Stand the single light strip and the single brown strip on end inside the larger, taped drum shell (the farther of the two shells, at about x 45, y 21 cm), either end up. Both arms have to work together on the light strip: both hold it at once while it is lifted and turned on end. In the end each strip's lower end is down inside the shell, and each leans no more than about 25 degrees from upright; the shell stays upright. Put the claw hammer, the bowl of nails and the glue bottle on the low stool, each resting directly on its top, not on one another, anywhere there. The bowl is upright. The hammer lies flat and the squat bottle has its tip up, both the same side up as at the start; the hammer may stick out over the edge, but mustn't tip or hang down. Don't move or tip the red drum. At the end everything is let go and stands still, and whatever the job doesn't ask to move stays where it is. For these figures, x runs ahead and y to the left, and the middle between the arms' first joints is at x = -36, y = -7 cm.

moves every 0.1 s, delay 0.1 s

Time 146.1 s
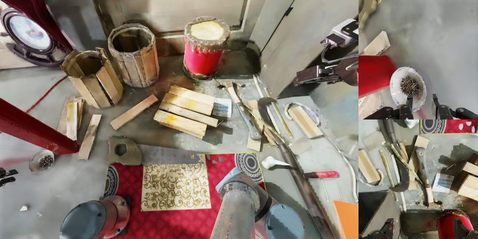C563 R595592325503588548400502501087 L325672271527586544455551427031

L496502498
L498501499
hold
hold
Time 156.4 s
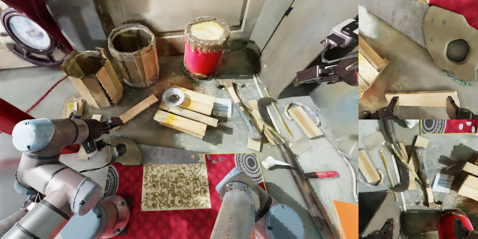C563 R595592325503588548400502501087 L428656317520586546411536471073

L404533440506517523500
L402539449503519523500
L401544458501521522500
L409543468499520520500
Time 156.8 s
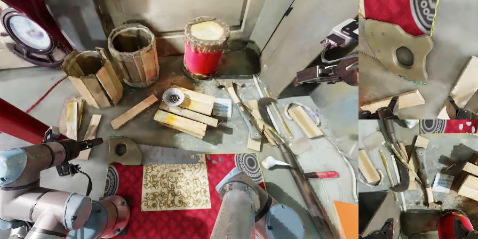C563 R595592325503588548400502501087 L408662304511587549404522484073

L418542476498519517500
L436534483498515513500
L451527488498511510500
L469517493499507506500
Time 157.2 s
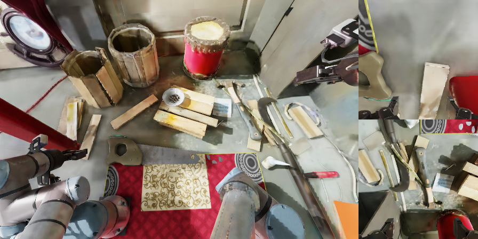C563 R595592325503588548400502501087 L385673297504589546400504501073

L481510496500504504500
L490505498500502502500
L495502499
L498500500
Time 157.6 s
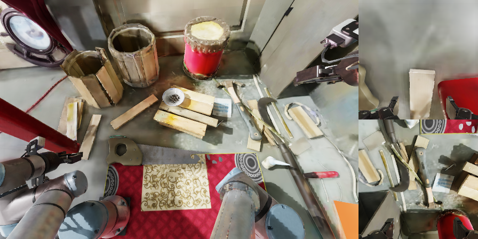C563 R595592325503588548400502501087 L379676295503589545400500506073

hold
hold
hold
L500512501
L501524501
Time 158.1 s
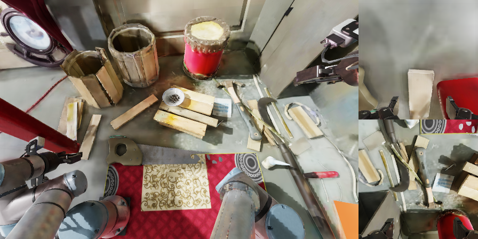C563 R595592325503588548400502501087 L379676295503589546400500506073

L501541500
L502553499
L502550499
L502543498
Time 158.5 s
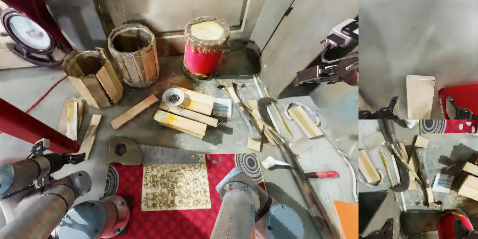C563 R595592325503588548400502501087 L378683296502589546400500506073

L502530498
L501520498
L501511498500500500460
L501506499500500500460
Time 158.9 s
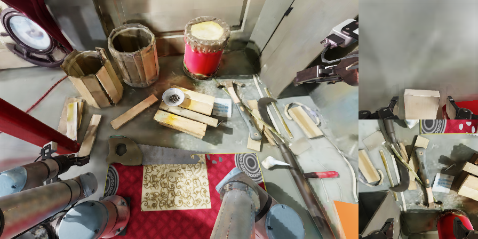C563 R595592325503588548400502501087 L379693296502589546400500506073

L501503499500500500460
L501501499
L501501499499500500460
L501500499499500500460
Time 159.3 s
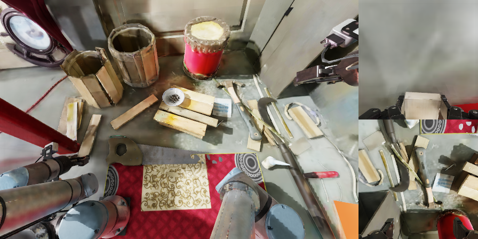C563 R595592325503588548400502501087 L379694296502589546400500506056

L501500499499500500460
L501500499499500500460
hold
hold
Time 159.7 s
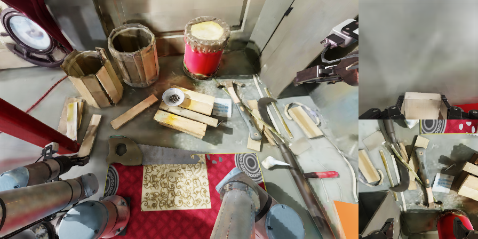C563 R595592325503588548400502501087 L379694296502589546400500506056

hold
hold
hold
hold
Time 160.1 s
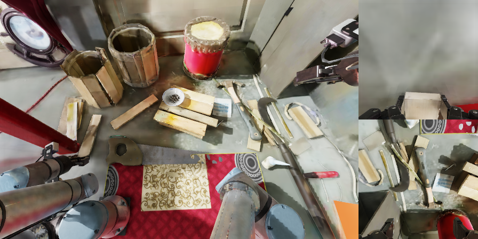C563 R595592325503588548400502501087 L379694296502589545400500506056

hold
L501486500502501499490
L503472499504502499490
L515446502506506500490
L526424505508509503490
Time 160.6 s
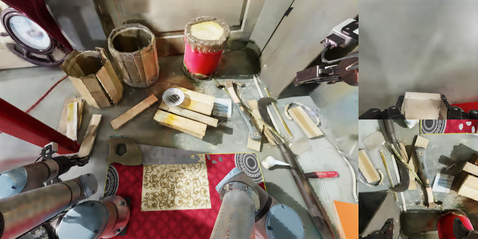C563 R595592325503588548400502501087 L380691295503589546400500507056

L539409508507512505490
L548401510507514508490
L551398514505515511490
L552397518503516513490
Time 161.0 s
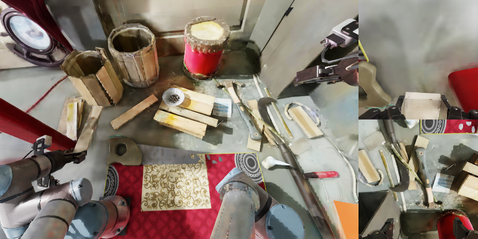C563 R595592325503588548400502501087 L387672298504586550401496515056

L549397527501518517490
L546397535499519520490
L541399545496520524490
L538400554494521527490
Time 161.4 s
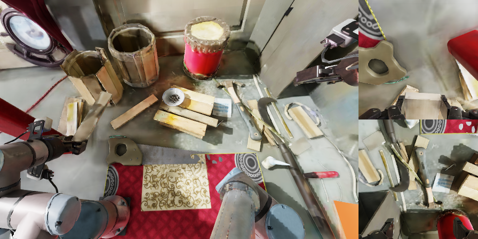C563 R595592325503588548400502501087 L399648304500587550406483529056

L534403562492522529490
L532405569490522531490
L530407573489522532490
L529409576488522533490
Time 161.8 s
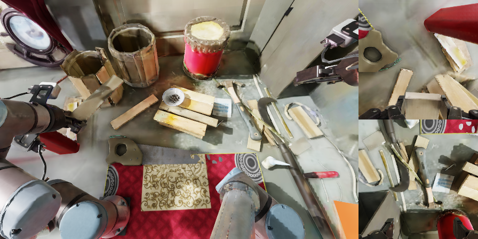C563 R595592325503588548400502501087 L407625318488588545419465547056

L528411578487523534490
L527412579487523534490
L526414582487523535490
L524416585487523535490
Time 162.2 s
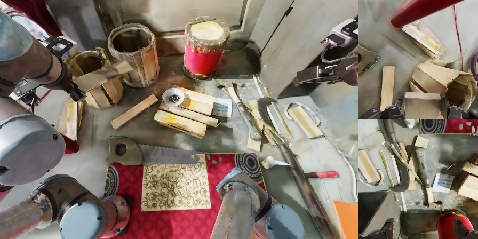C563 R595592325503588548400502501087 L414603336471587540441451564056

L522421589487524535490
L520424592487525535490
L517431598487525535490
L514437602487526535490
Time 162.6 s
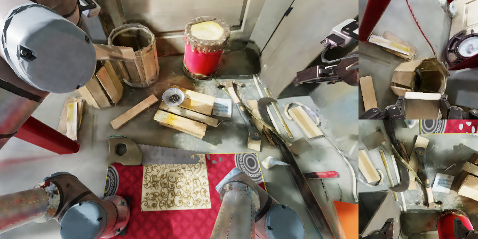C563 R595592325503588548400502501087 L419584356454580539471445579056

L509450608488526535490
L503461612488526534490
L498474616489526532490
L493483619489526531490
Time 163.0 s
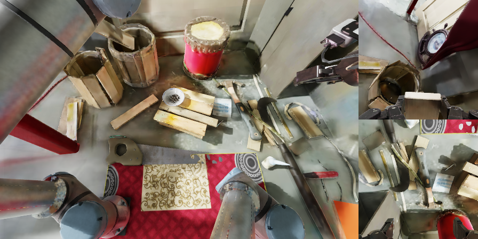C563 R595592325503588548400502501087 L422571378442570542501450586056

L491490609490523527490
L490494598492521524490
L491497575494516519490
L493498556496512514490
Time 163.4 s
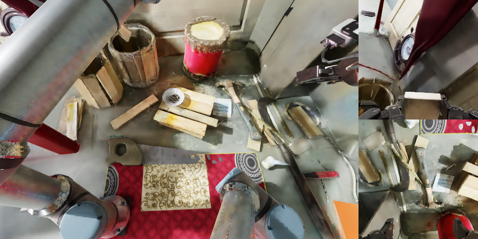C563 R595592325503588548400502501087 L421567408436558550534463586056

L495499536497507509490
L496499522498504505490
L498499512499502503490
L498499506
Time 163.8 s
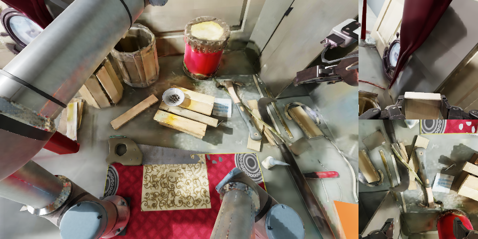C563 R595592325503588548400502501087 L420567418434553553544469584056

L499499504
L499499502
L499499502
hold
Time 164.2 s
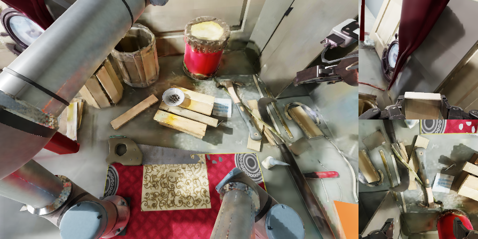C563 R595592325503588548400502501087 L420567419434553554544470584056

hold
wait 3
L500514504498500500490
L500528509496500500490
L500554518492500500490
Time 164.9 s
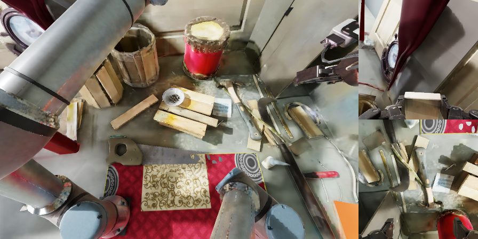C563 R595592325503588548400502501087 L420567420434553554544470584056

L501577526489500500490
L501593533486500500490
L501603538484500500490
L500607544481500500490
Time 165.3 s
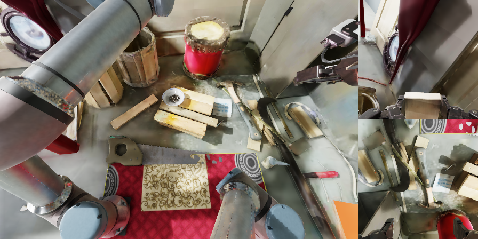C563 R595592325503588548400502501087 L420583425434557549544476586056

L500607548479500500490
L500605547480500500490
L500604545480500500490
L500596532485500500490
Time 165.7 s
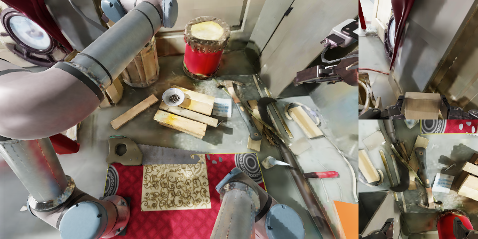C563 R595592325503588548400502501087 L420608436434564540544491589056

L500588521490500500490
L500568511494500500490
L500549506
L500532502
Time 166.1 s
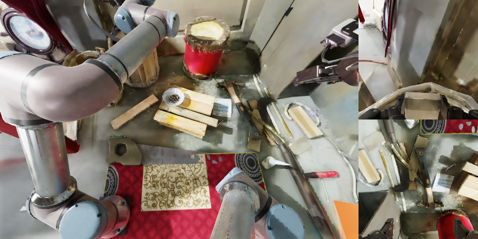C563 R595592325503588548400502501087 L420629443434567533544499590056

L500519500
L500510500
L500506499
L500504499
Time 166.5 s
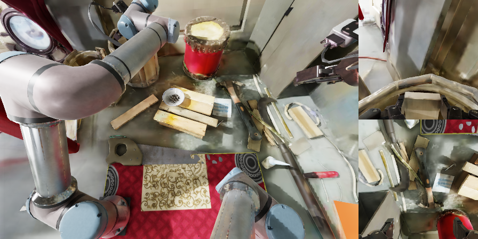C563 R595592325503588548400502501087 L420634443434568533544500590056

L500503499
L500502500
hold
hold
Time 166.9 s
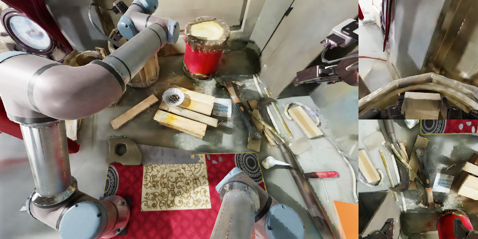C563 R595592325503588548400502501087 L420635443434568532544500590056

hold
hold
hold
hold
R488503504499502500484 L500498500500500500517
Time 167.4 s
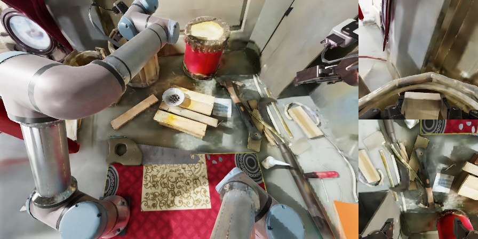C563 R595592325503588548400502501087 L420635443434568532544500590056

R477505507499504501484 L500498500500500500517
R454511514497508501484 L500498499500500500517
R435516520496511502490 L500498499500500500517
R420520524495513503495 L503486498500500500517
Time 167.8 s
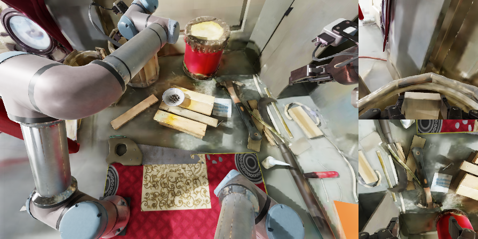C563 R592592326503588547400502503077 L420635443434568532544501590056

R411523527495515503500 L506473497
R406526528495515503500 L511450486501498497500
R404529528495516502500 L516431476502497494500
R404532528496515502500 L513438449505491484500
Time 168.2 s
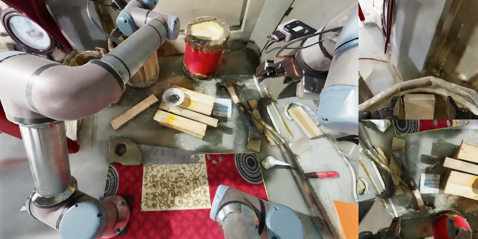C563 R570598333506591542401500516071 L421630442434568532544501590073

R404534527496515502500 L509450427507486475500
R405537527496515502500 L506475408508481467500
R406539527496515502500 L504497396508478463500
R406542527495515502500 L505516391508476461500
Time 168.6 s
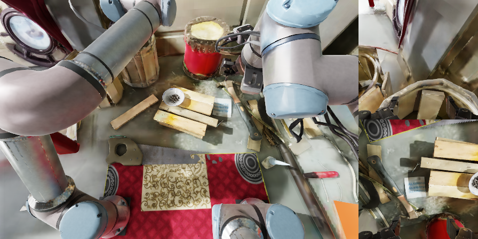C563 R548607340509592537404499528071 L424617427444578529534489593073

R407544527495515502500 L508529390508476461500
R408546526495515502500 L512540392507477463500
R409547526495515502500 L515547394507477464500
R410549526495514502500 L515554397506478465500
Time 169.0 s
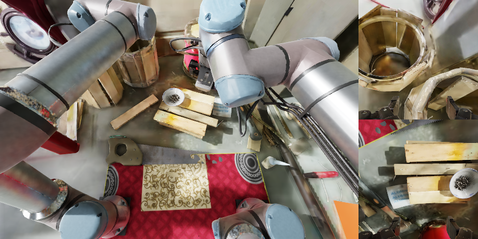C563 R526617346512594531408498540071 L425623401466590526509476597073

R410551526495514502500 L515559400506478465500
R411553525496514502500 L509564403505477464500
R412554525496514502500 L504568406504477464500
R414557524496514502500 L494573412503476462500
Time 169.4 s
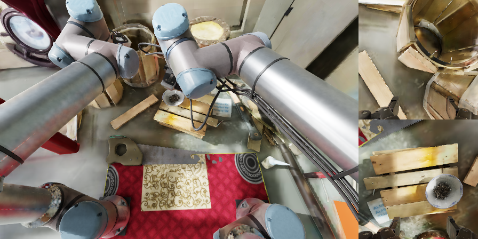C563 R504629353514596526414499550071 L428636378489596526484473595073

R416559524496514502500 L486577417503476461500
R418562524496514502500 L475580425502476460500
R419565523495513502500 L466582431502476459500
R421568522496513503500 L464574441502478462500
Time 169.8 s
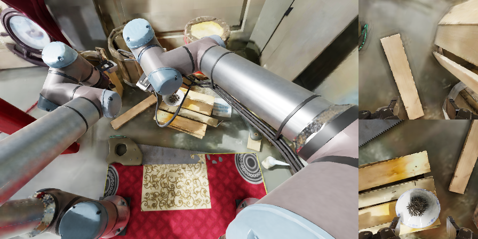C563 R484642359515597521420499560071 L425655358514595528457481588073

R423570522496513503500 L465567449502480466500
R425572521496513503500 L472551461501485474500
R426573522496513503500 L479538470501489480500
R433567519496511503500 L487524480501493487500
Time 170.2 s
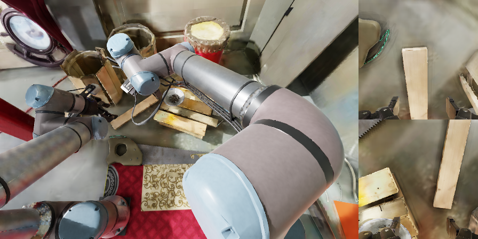C563 R466659365515598516427500569071 L416671346536587533439495579073

R440560517497510503500 L492514488500496493500
R454547512498507502500 L496508493500498496500
R466535509498506501500 L498504496
R478523505499504501500 L499502498
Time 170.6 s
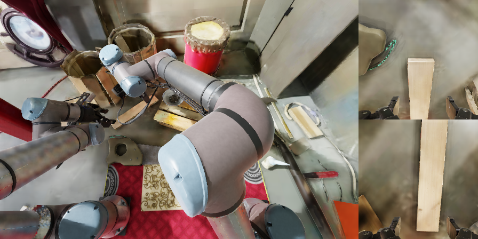C563 R452673369514598512433500574071 L414676342541584535436500577073

R487514503 L500501498
R493508502
R496504501
R498502500
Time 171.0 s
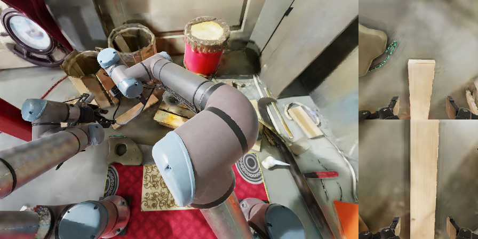C563 R448677370513598511435500576071 L414676342542584535435500576073

hold
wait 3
R500512500 L500512501
R500524500 L500524501
R500540500 L500540500
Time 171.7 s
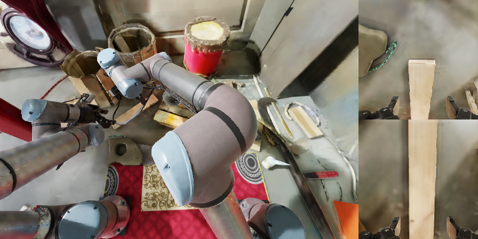C563 R447678370513599511435500576071 L414677342542584535435500576073

R500553500 L500553500
R500550500 L500550499
R501544499 L500544499
R501531499 L500531499
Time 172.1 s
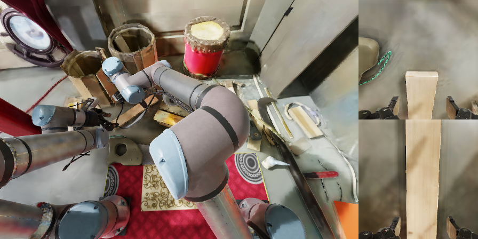C563 R447689370513599511435500576071 L414687342542584535435500576073

R501521499 L500521499
R501512499500499499460 L500512499500499500460
R501506499500499499460 L500506500500499500460
R501503499500499500460 L500503500500499500460
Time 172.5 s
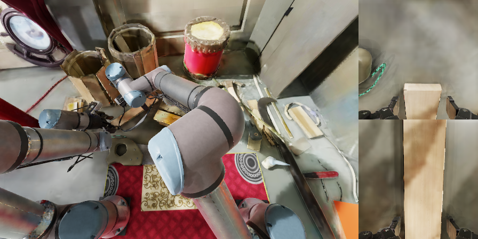C563 R447694370513598511435500576071 L414693342542584535435500576073

R501502500
R501501500499500500460 L500501500500500500460
R501501499499500500460 L500501500500500500460
R501500499499500500460 L500500500500500500460
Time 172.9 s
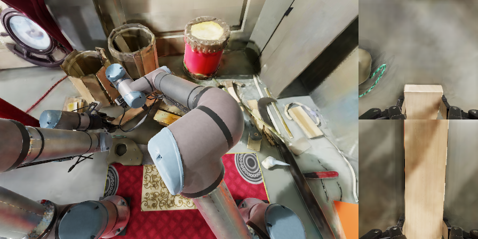C563 R447695370513598512435500576055 L414693342541584536435500576055

R503487502499500500460 L502487502500500500460
R505473505 L504473504
R513448508500500501490 L513446508500500502490
R520424512502500503490 L520423512502500504490
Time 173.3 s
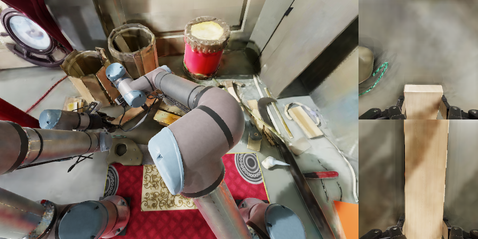C563 R447694370513599511435500576055 L414693342542584535435500576055

R531411511503501506490 L529408512503501507490
R539404509504502509490 L537398511503502509490
R545404507504504513490 L541394510504504512490
R548405505504505515490 L543392510504505515490
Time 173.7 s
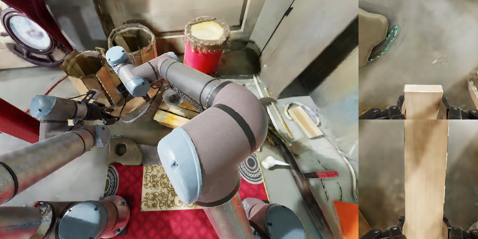C563 R452677373510599512435497576055 L419675345538585536435497576055

R547409503503509519490 L542390512504508519490
R546412502503511522490 L540389514503511522490
R542417500502515526490 L536388517502515526490
R539422499501518529490 L532387519502518529490
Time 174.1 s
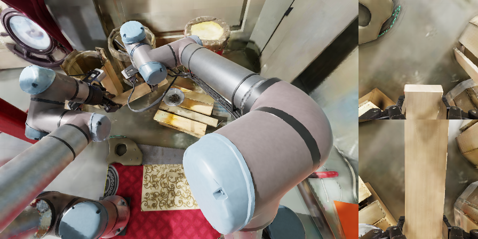C563 R465653374496599515442485580055 L431647349527589537442485580055

R532427498500521533490 L528387522501521532490
R527430498500523535490 L525387524500523534490
R519433498499525536490 L523388526500525535490
R514435498499525537490 L521389527499526536490
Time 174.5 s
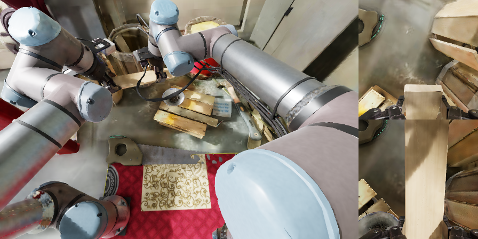C563 R473636374473595519461472588055 L438620354509593535461471588055

R507437500499526537490 L520392530499526537490
R502438502499526538490 L519394531499526537490
R495441508499526538490 L517398536499526538490
R489442512499526538490 L515402539499526538490
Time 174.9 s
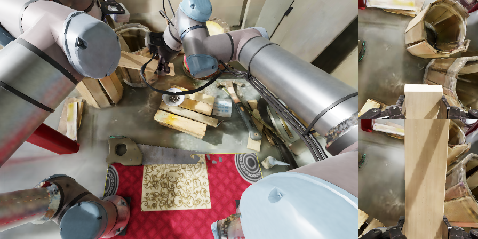C563 R475621374451583527491465593055 L443595362488593534491465593055

R482446521498526538490 L513409546499526538490
R477449528498526538490 L511414552499526538490
R469456541499525538490 L507424562499526538490
R463462551499525538490 L505433570499526538490
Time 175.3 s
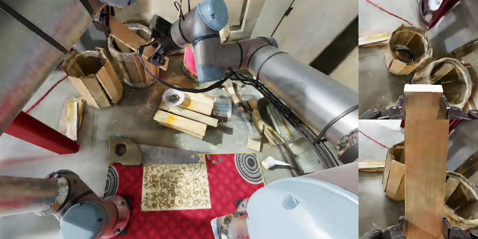C563 R472609378436567538519466592055 L447575371470587538518466592055

R455473568499525538490 L500448583499525538490
R449482581500524537490 L495461594500525537490
R445493594500523536490 L491475603500523536490
R442500603501522535490 L487486610500522534490
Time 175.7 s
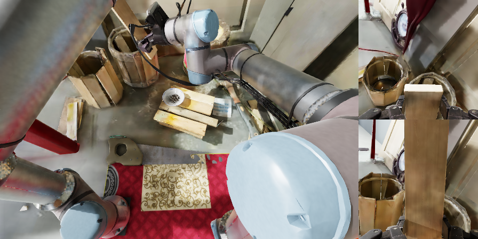C563 R461601395428543554550478584055 L448560392452573548550478584055

R446504597501519531490 L486493602500519530490
R451505589501517527490 L486497592501517526490
R462505569501513520490 L488498570501513520490
R471503552500509515490 L489498552501509515490
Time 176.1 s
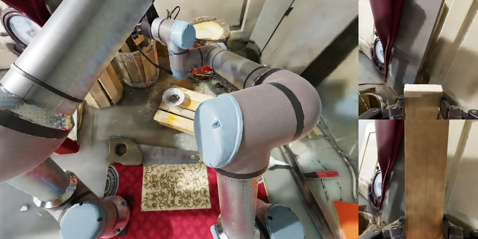C563 R448601419429523567567493574055 L446559417444560557567493574055

R481502533500506510490 L492497533501506510490
R488502519500503506490 L494496519500503506490
R493501510500502503490 L496496509500502503490
R496501505 L497496504
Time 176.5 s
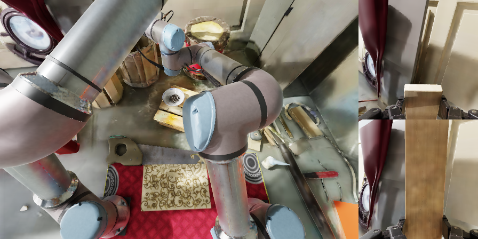C563 R443602428432516571572499569055 L445559427442554561572500569055

R498501502 L497495501
R499501501 L497496500
L498496499
L498496499
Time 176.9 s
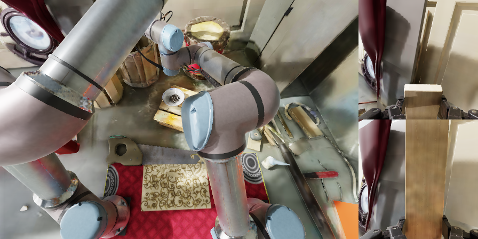C563 R443602429432515572572499569055 L444559428442553561573501569055

R500502501 L499497499
R500502501 L499497499
R500503501 L499498499
R500503501 L499498499
R500503501 L499498499
R500503501498500500520
R501503500498500500520
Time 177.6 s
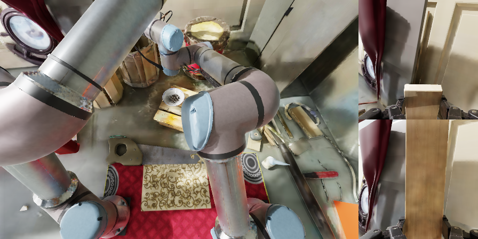C563 R443601429432515572572499569055 L444558428442553561573501569055

R510502491498500500520
R520500481498500500520
R542498465500496496517
R560489450503492492500 L503508502
